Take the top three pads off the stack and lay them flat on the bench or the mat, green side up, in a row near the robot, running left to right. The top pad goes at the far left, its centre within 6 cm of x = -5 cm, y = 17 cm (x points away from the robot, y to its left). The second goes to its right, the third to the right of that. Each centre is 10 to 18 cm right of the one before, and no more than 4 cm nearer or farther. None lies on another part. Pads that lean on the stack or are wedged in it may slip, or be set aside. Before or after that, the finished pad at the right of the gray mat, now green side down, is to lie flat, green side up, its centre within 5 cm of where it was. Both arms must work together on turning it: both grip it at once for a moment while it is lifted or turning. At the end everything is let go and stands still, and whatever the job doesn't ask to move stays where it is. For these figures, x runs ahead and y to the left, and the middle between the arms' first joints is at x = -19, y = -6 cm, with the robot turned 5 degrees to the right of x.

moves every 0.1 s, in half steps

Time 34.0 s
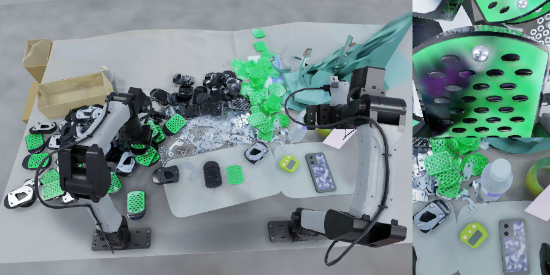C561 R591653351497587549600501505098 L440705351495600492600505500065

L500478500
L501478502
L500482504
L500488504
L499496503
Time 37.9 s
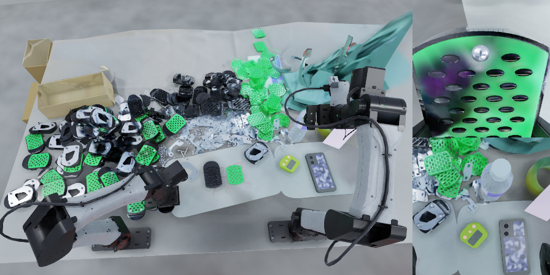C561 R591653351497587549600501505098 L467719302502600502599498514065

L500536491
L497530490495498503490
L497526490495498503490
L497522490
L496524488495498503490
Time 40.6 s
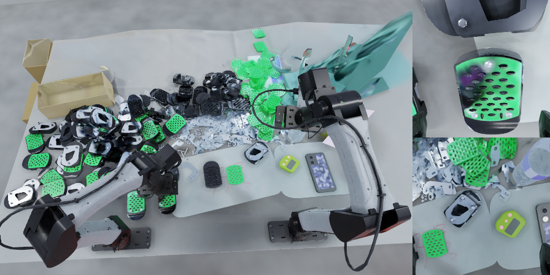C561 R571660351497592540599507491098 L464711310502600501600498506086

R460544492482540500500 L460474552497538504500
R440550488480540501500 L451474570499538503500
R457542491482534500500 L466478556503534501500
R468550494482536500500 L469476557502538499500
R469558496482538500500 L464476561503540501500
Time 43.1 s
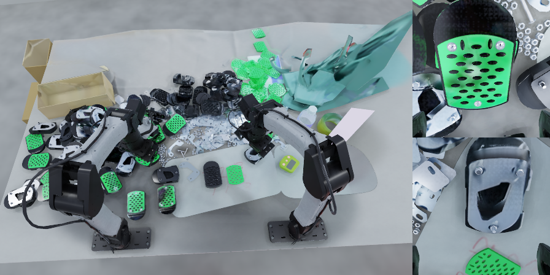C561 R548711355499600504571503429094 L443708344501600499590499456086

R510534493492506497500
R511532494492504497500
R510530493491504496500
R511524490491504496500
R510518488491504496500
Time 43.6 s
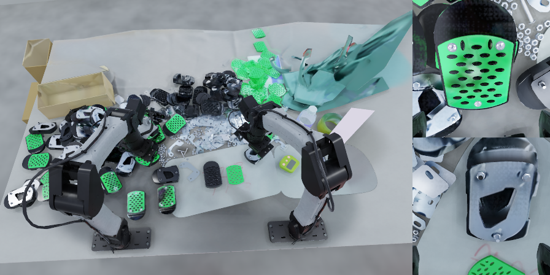C561 R548713356498600503570503429094 L443708344501600500590499456086

R511516487493504495500
R511516487493504495500
R511516487491502496500
R510512488493502495500
R509508491494502497500
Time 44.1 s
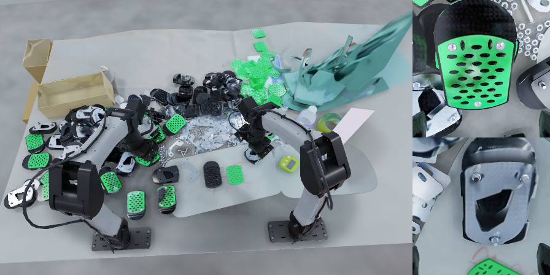C561 R548715355499600501569502428094 L443708344501600500590499456086

R507502492
R505500493
R504500495
R503500496
hold
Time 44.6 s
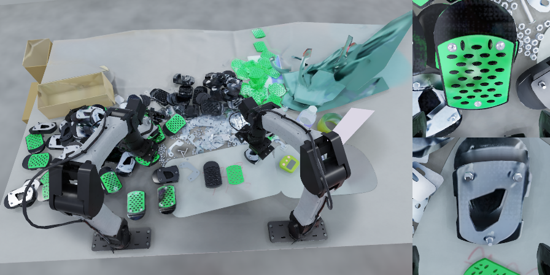C561 R549715354500600500569500427094 L443708344501600500590499456086

hold
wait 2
R505526497 L497524499508500503500
R509552495500504500500 L495548498518500504500
R510564497 L494564497521500505500
R502562508505504502500 L496558500522500504500
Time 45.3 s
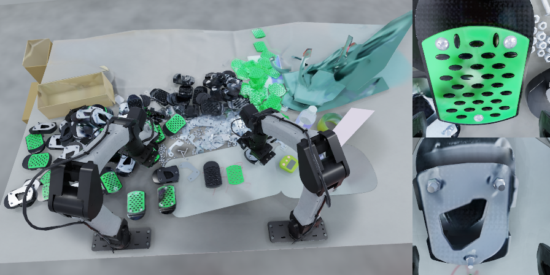C561 R552723350502600495567495426094 L441717342499600501590502456086

R494544519511502503500 L502534517523500501500
R490532523512502505500 L504520521521500501500
R490518523512500505500 L506508515515500499500
R490510521509500504500 L505504506509500500500
R492510515508500503481 L504502500506500499489
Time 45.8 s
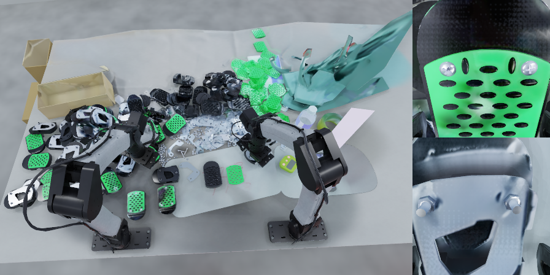C561 R551728352501600498567498426089 L441721345498600509590506457084

R495508512505500502481 L504502495503500501489
R497508508503500501490 L503502492503500501493
R499506503 L503502489
R499506503 L503502489
R499506503 L504498491
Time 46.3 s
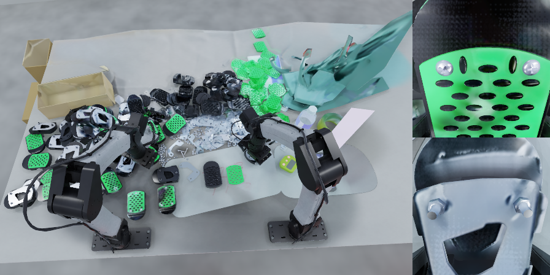C561 R551728352500600499567500426075 L441721344498600510590506457076

R499506503502500499477 L503494496502502499477
R499506503500500500477 L503494501502500499477
R502506499499500498487 L502498499500500500487
R502506499499500498487 L500500500500500500488
R502504499499500498487 L500500500500500500488
R501506497 L500500500500500500488
R501490497 L500484500
R502474499 L500468500
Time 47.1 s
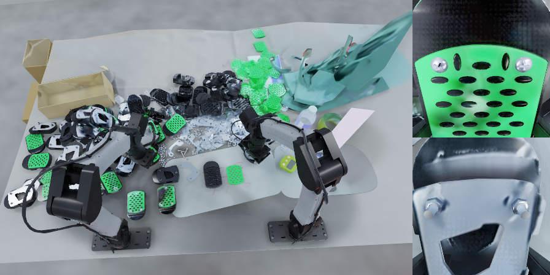C561 R551728353500600500567500426065 L441721344498599510590506457065

R502450499 L501444502
R502426499 L502422508
R499428503 L501436511
R497438508 L500460504
R498452505505500502490 L500486496
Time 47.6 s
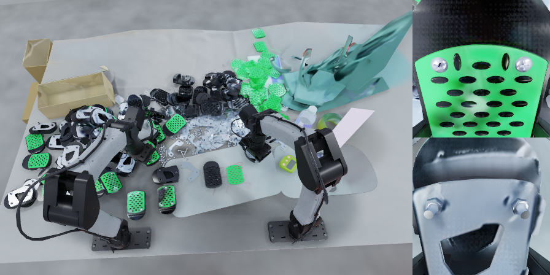C561 R551724352502600496567496426065 L441712345498599512590507457065

R498456505508500503490 L500494496
R496456509508500503490 L501492502
R495456512511500503490 L501492506
R495460512511500503490 L502492508
R496470509508500503490 L502494508
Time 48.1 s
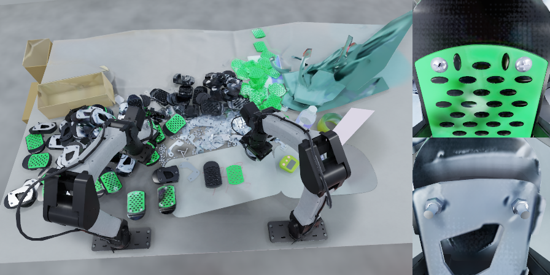C561 R551720353500600499567499425065 L441711344498599511590506457065

R499488503 L501498506
hold
R502504499
R500504500
R500504500
R500504500
R500504500
R500504500
R500504500
R500504500
R500504500
R493488499508496512490 L522500482499496498490
R487472500517492525490 L543496462497492499490
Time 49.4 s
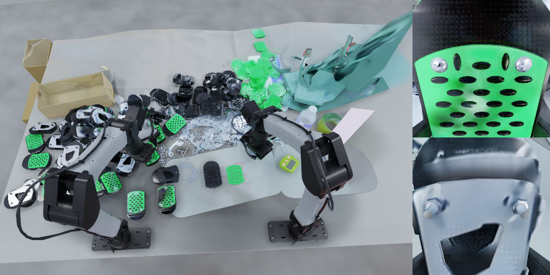C561 R551718353499600501567501425065 L443711344498599511590507457065

R479460499524490533490 L562494445496484497490
R472448503527490538490 L563494431496476497490
R470454507526490536490 L552494430495472498490
R466462509523488535490 L549496430495470498490
R465464507523486535490 L549498430493468499490
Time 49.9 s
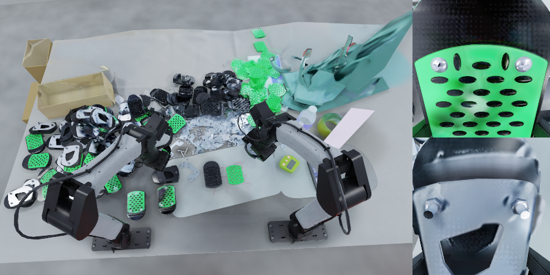C561 R549711352483598513567521429065 L458709334499600509593504464065

R463464508523486535490 L546498431493468499490
R462460509527486538490 L546498431493466499490
R458456510527486540490 L547498430495466498490
R459458512527488538490 L544498432495468498490
R454456515528486537490 L546498433495466498490
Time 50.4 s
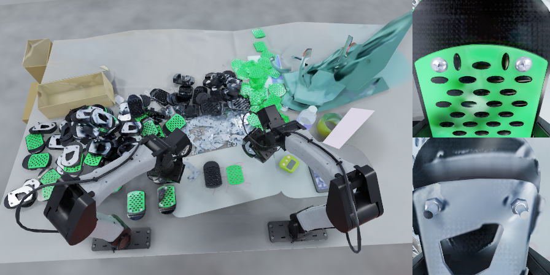C561 R545706351466591523564540435065 L471709323499600506597502477065

R449456515531486538490 L546500433493464499490
R451456514531486538490 L546500436493466499490
R448454513532486540490 L549500438493466499490
R445450515533486542490 L555502440493466499490
R446450517532486540490 L552504444493468499490
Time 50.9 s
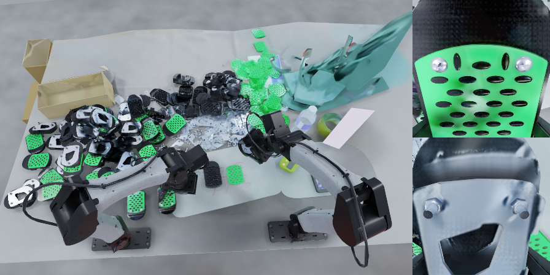C561 R540703351452582532559557443065 L483709311500600504600500491065

R441448517533486542490 L551510442493468499490
R439446518534486543490 L551512442493466499490
R440448515534486543490 L551512446493468499490
R435442513536484544490 L545534456493468499490
R430438514540482547490 L538556465495470498490
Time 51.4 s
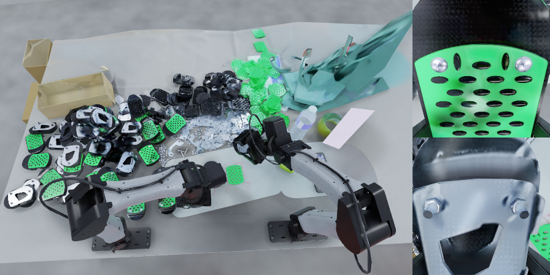C561 R534701351438568539550572452065 L495712301501600500600499506065

R435436513538484543490 L526560475496474500490
R433432514540484547490 L509566482496482502490
R429424514545482551490 L497566490496488502490
R423422513549480556490 L490552494496492502490
R421422509550480557490 L490536494
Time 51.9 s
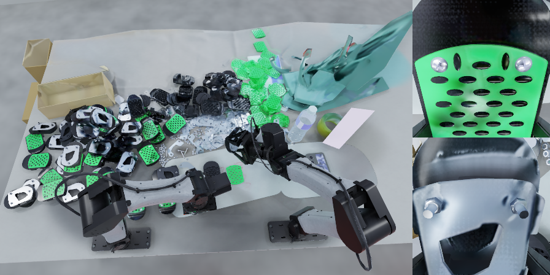C561 R525699352424548544535587465065 L498722298501600499599499515065

R439428509542484546490 L491520496
R443420507544484545490 L488516495
R447414507544484542490 L483516493
R449422502544484541490 L480516492497500506490
R461434495535486533490 L478518491497500506490
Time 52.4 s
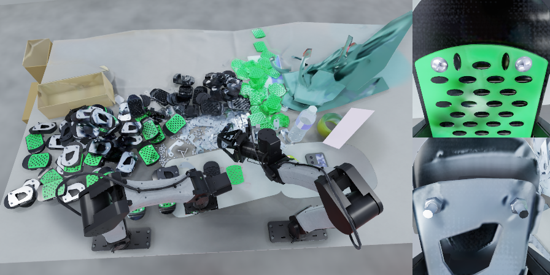C561 R517696354416528546520595478065 L499723299504600500599497515065

R467432492534486532490 L478518491497500508490
R469432492534486530490 L480514492497500506490
R468438490533486528490 L489506497
R469444487532486526490 L492502497
R471446483532486526490 L495502498
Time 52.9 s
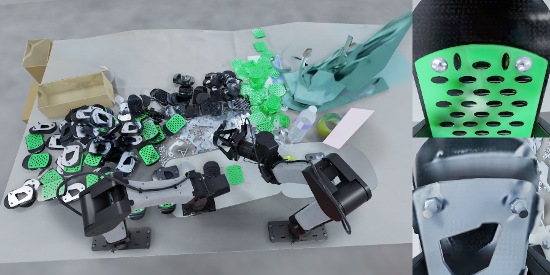C561 R513693355413516546510598486065 L497725298501600498599500515065

R476446483529486526490
R483448484527488522490 L500500500500500500522
R487448484524490517490 L500500500500500500522
R491452482523490513490 L500500500500500500517
R491458482520490512490
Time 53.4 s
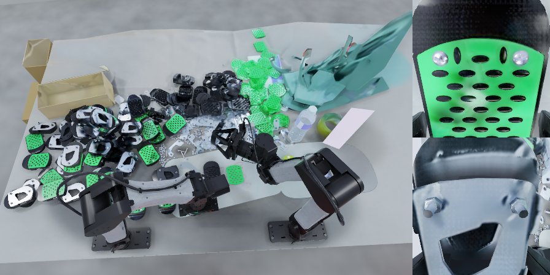C561 R512691356412509546505599490065 L497725298501600498599500515086

R491460482519490510490
R491462482519490510490
R493466483516492510490
R495470487515494508490
R497476495513496507490
